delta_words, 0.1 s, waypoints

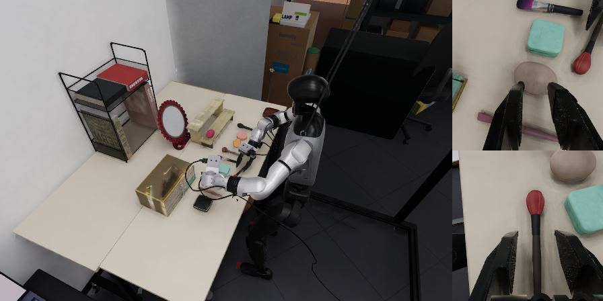R 69 940 819, -45 66 -59, -79 0 61, 36. L -46 908 741, 11 71 70, 99 -1 -14, 23. Camera 974, 0 71 70, 100 0 0

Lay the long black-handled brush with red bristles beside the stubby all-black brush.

R right 3 down 10 away 2 tipaway 0 open 1 L up 1 tipaway 0 open 1
